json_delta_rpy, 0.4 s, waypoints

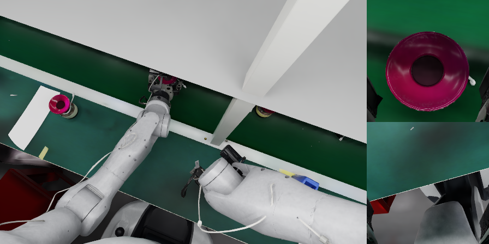R 275 -67 151, -2 8 -100, -42 -91 -6, 120. L 613 204 83, 89 19 -41, 21 -98 -1, 108. Camera 245 -1 919, 25 10 -96, 36 -93 0

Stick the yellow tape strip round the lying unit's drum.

{"right": {"position": {"x": 0.0, "y": 0.0, "z": 0.1}, "rotation": {"roll": 0.0, "pitch": 0.0, "yaw": -0.1}, "grip": 1.00}, "left": {"position": {"x": 0.7, "y": -0.4, "z": 5.1}, "rotation": {"roll": 0.0, "pitch": -0.6, "yaw": 0.0}, "grip": 0.92}}
